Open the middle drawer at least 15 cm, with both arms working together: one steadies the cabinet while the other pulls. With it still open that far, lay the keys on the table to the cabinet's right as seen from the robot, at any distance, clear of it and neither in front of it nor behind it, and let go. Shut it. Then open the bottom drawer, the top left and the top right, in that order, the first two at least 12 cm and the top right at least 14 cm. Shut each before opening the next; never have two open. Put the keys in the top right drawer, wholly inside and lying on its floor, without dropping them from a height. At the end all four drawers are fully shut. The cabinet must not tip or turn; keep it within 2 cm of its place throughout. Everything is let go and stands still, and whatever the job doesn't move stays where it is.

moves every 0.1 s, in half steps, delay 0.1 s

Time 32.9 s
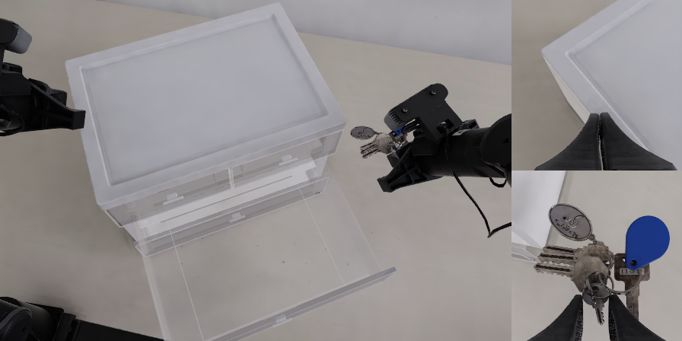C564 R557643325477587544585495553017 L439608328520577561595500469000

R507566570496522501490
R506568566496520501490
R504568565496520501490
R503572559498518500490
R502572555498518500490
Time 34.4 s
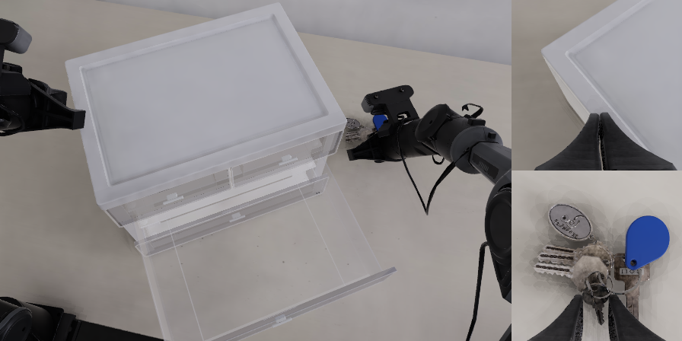C564 R558672346484590541595503530017 L439608328520577561595500469000

R501524506
R501520504
R500516500
R500512498
R500512498
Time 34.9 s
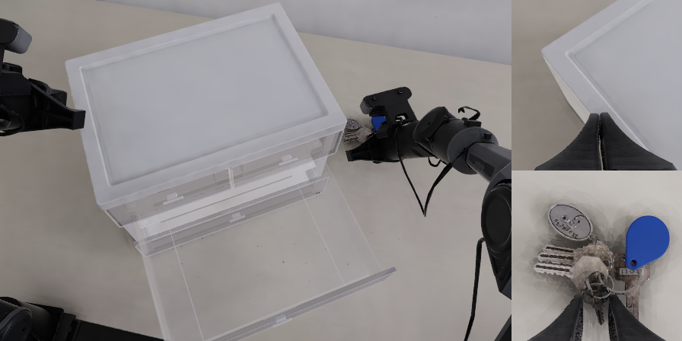C564 R558674347484589542595503531017 L439608328520577561595500469000

R500512498
R500512498
R499510496
R499508496
R497506497
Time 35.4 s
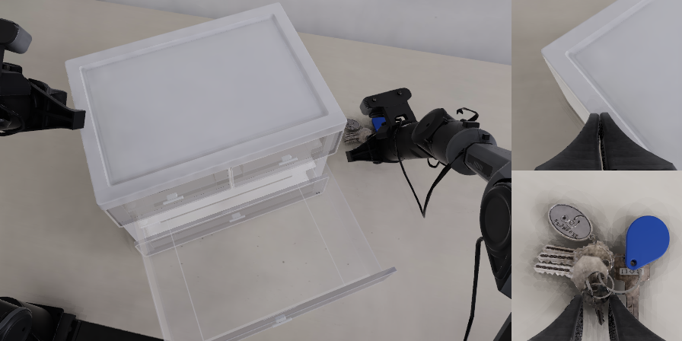C564 R558675347485589543595502530017 L439608328520577561595500469000

R500502498
hold
hold
hold
R500500500500502498514
R500500500500502498511
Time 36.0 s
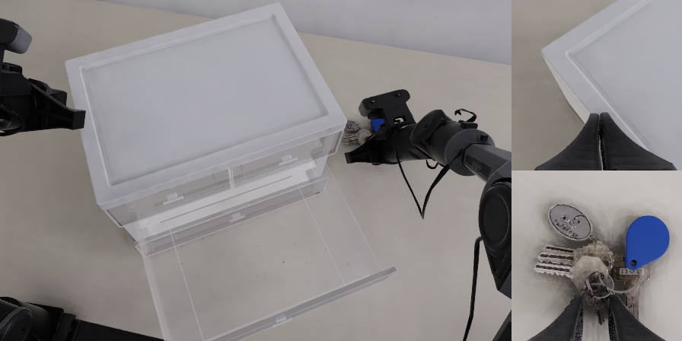C564 R558675347485589543595501531017 L439608328520577561595500469000

R500500500500502500508
hold
hold
hold
R498466498
R495434497502500500500
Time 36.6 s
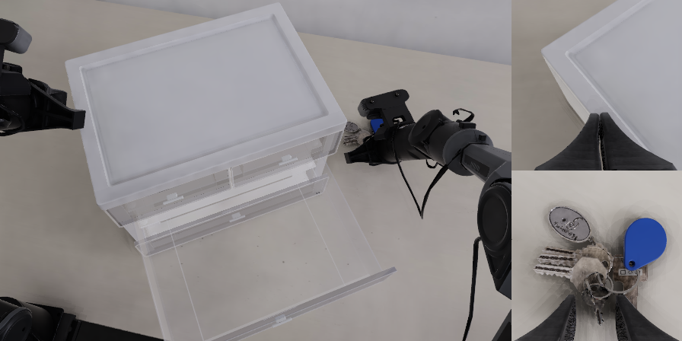C564 R558675347486589543595501530027 L439608328520577561595500469000

R486398481508498498500
R479376470515496495500
R480412472511496496500
R488460480
R497494486
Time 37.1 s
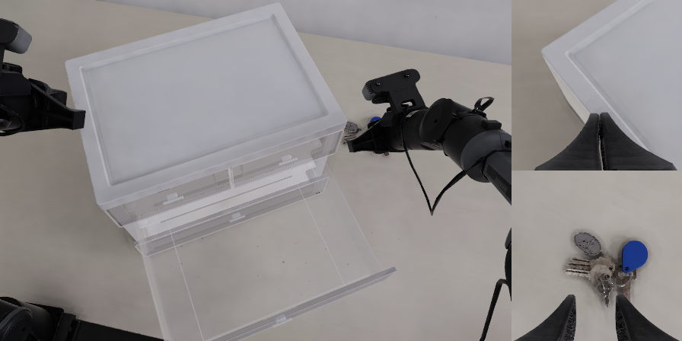C564 R555657344487586550595496531027 L439608328520577561595500469000

R500504490
R500502492
R499500494
R499500496
hold
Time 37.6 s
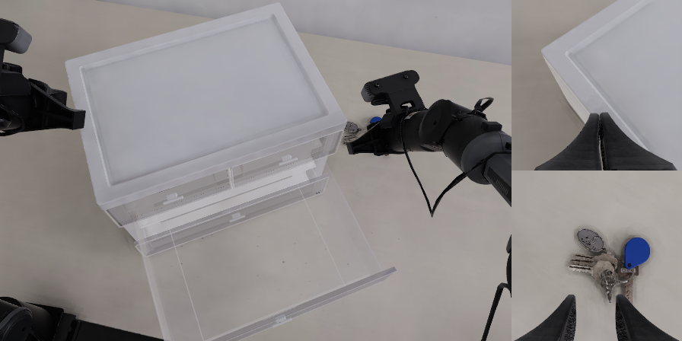C564 R555657343487586549595496531027 L439608328520577561595500469000

hold
hold
hold
R487470476502500502530
R475438452505498505530
R464416430508498507517
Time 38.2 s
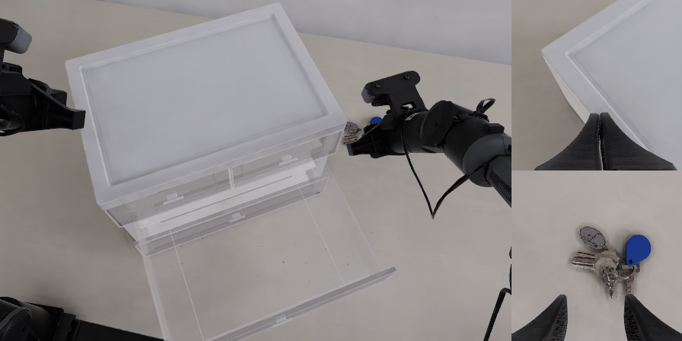C564 R554654341487586549595497531047 L439608328520577561595500469000

R460410421508498509500
R460428421506498509500
R461446425504498507500
R460460431501496506500
R455470434499496506500
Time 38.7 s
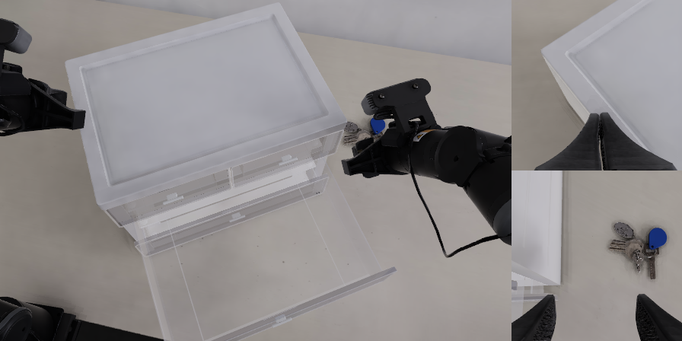C564 R546638325482583553594500533056 L439608328520577561595500469000

R451478433497494507500
R447482434497494505500
R446488432495494505500
R444492432495494503500
R447496434495492503500
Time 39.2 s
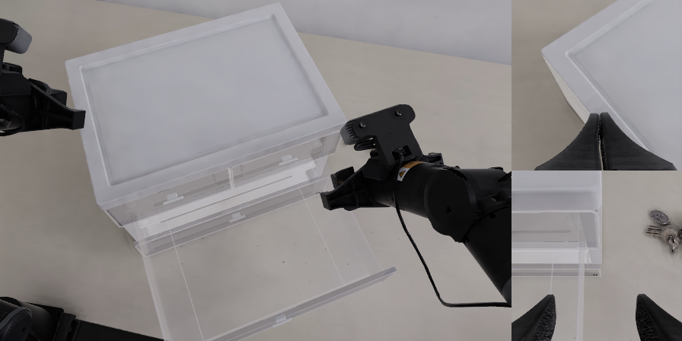C564 R536633311476583551593504537056 L439608328520577561595500469000

R446498432495492503500
R448500431495492503500
R450502431493494504500
R452504429494494501500
R453504426494492501500
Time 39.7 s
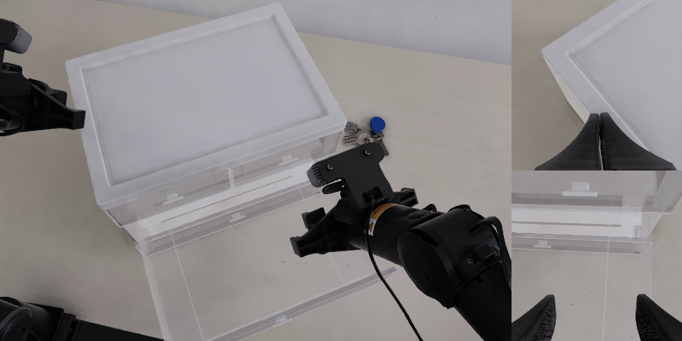C564 R524632296471584546590508543056 L439608328520577561595500469000

R456504428496492501500
R460504427497492503500
R461504425497494503500
R463502424498494502500
R467504423499494504500
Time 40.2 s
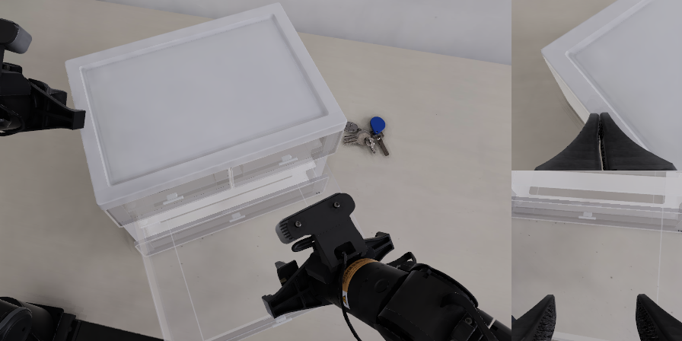C564 R515633280467585542587510549056 L439608328520577561595500469000

R471504422501494506500
R473504422501496506500
R481512422
R489518422501504504500
R497520437500506502500
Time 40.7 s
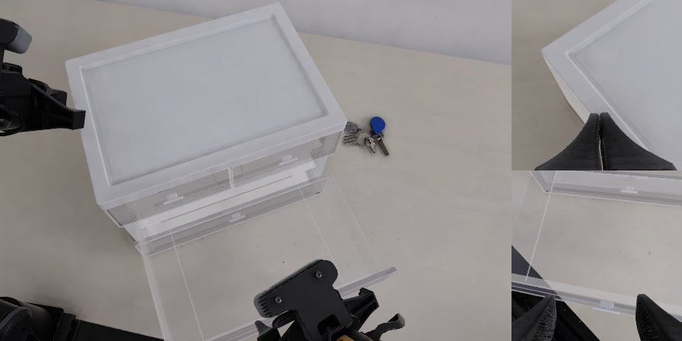C564 R509634263462583540584513553056 L439608328520577561595500469000

R512538463504516491500
R524556480507524478500
R523570511514528479500
R515578533518528480500
R508556535515518486500
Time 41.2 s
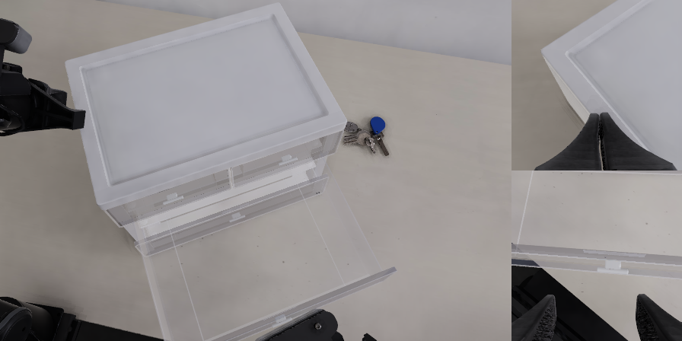C564 R511643257473584548590505543056 L439608328520577561595500469000

R498546529511510494500
R496542528507506494500
R491532535505504495500
R486520540505502497500
R478510558506498499500
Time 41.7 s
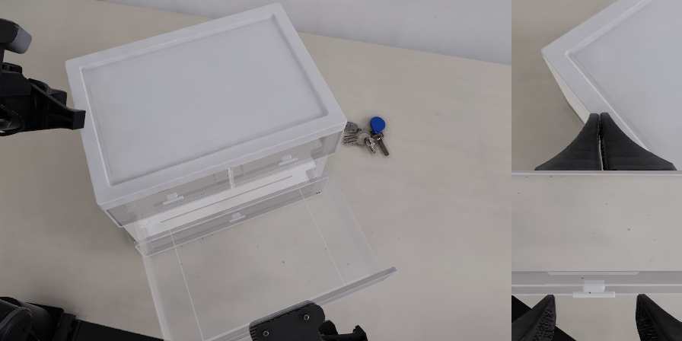C564 R511651263481581555594499535056 L439608328520577561595500469000

R471506572508498498500
R472502568508496498500
R467498573508496500500
R464498577508496500500
R464498577508498500500
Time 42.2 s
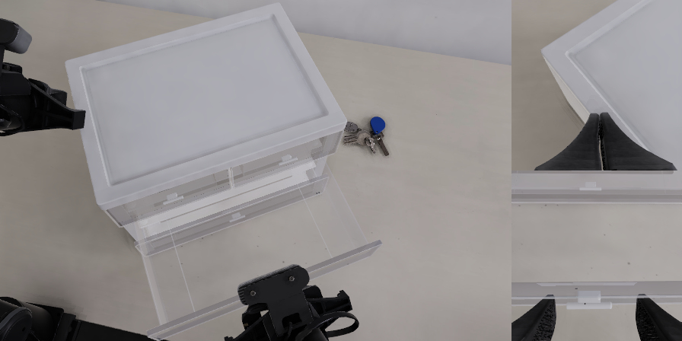C564 R507653275480579558594498535056 L439608328520577561595500469000

R462496582508498500500
R461496584508496500500
R462496580508496500500
R461496582509496502500
R462496580509496502500
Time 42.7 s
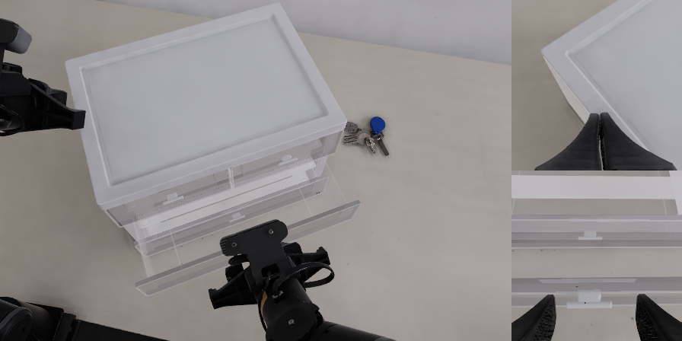C564 R501653290479576561594497535056 L439608328520577561595500469000

R463498576509498502500
R472498557507498503500
R474498549
R476498542
R478498540502498502500
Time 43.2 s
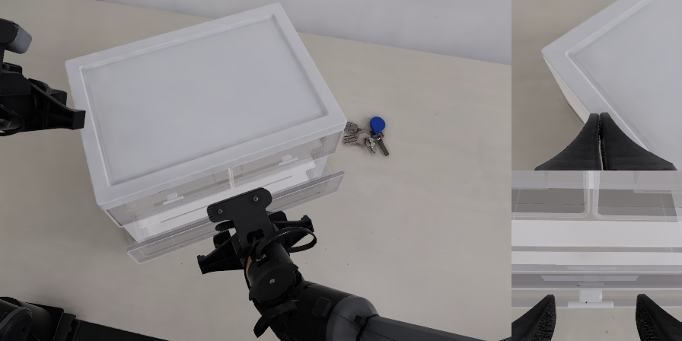C564 R497653302478574564594497535056 L439608328520577561595500469000

R481498537
R484498532504498501500
R487498525
R487498523
R487498525
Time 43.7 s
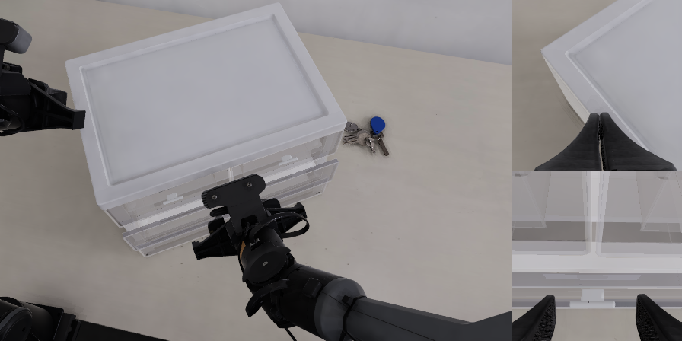C564 R495653306477573565593497536056 L439608328520577561595500469000

R486498528
R487498525
R490500519
R491500514
R492500512
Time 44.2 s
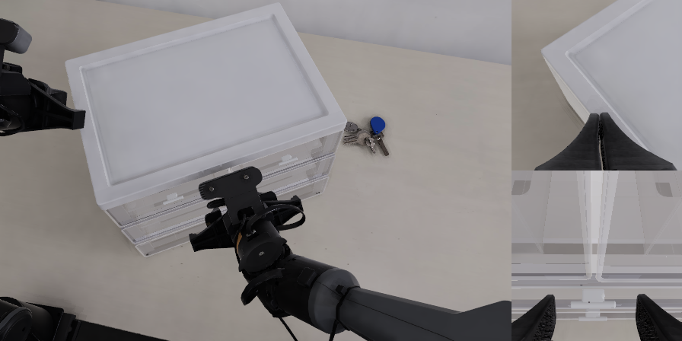C564 R494652309477572565593498535056 L439608328520577561595500469000

R492500510
R494500510
R494500510
R495500507
R497500505
R497500503
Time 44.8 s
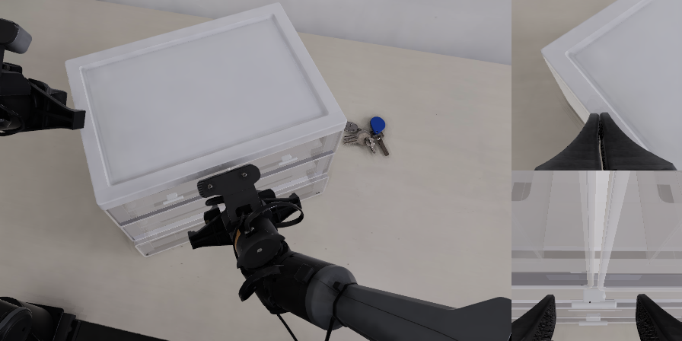C564 R493652310477572565593498535056 L439608328520577561595500469000

R497500503
hold
hold
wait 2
R506508482495494503500
R515518464487490507500
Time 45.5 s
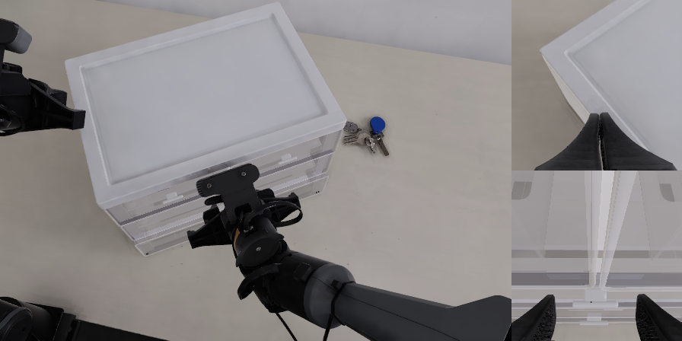C564 R493653310477573565593498536056 L439608328520577561595500469000

R521526455476484513500
R522532450469482519500
R518528453471480525500
R514522452472482531500
R516524450475484536500
